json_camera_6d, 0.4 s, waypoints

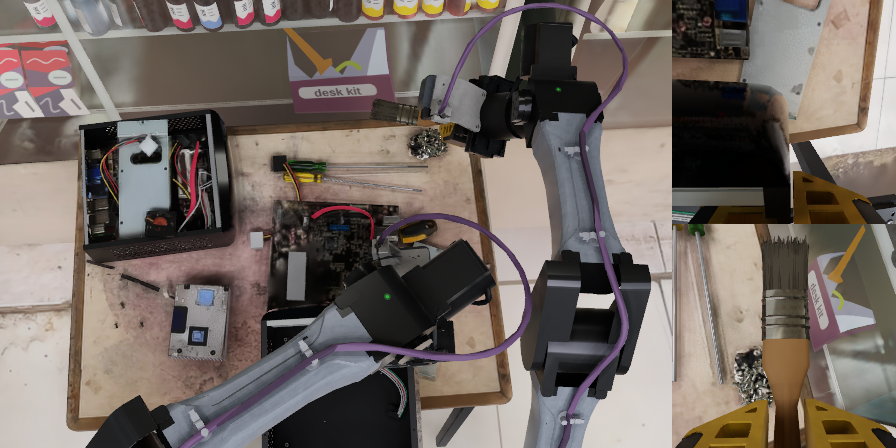R 151 -139 1058, -54 -6 84, 18 -98 4, 13. L 90 136 919, 19 25 95, 98 -8 -18, 2. Camera 1053, 0 -33 -95
{"right": {"position": [0.151, -0.139, 1.058], "rotation": [-0.819, -0.175, -0.547, 0.182, -0.982, 0.042], "gripper": 0.013}, "left": {"position": [0.090, 0.136, 0.919], "rotation": [-0.033, -0.965, 0.260, 0.980, -0.082, -0.179], "gripper": 0.002}}

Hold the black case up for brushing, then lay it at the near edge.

{"right": {"position": [0.125, -0.127, 1.078], "rotation": [-0.784, -0.102, -0.612, 0.094, -0.995, 0.046], "gripper": 0.000}, "left": {"position": [0.065, 0.156, 0.942], "rotation": [0.001, -0.955, 0.297, 0.996, -0.025, -0.083], "gripper": 0.000}}
